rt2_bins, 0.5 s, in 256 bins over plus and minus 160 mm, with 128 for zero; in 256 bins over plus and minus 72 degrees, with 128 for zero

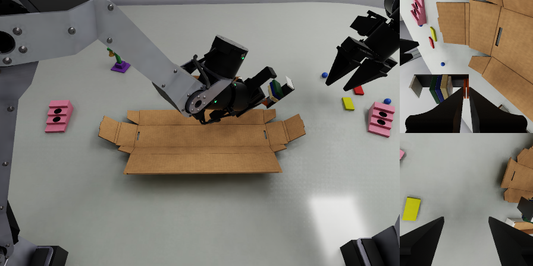R 354 -314 87, -7 45 -89, -21 87 45, 64. L 331 -136 64, 46 -70 -55, 1 62 -79, 7. Camera -88 8 471, 62 -1 -78, -2 -100 0

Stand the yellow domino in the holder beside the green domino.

0 135 101 110 102 113 193 68 128 128 128 128 128 128 255
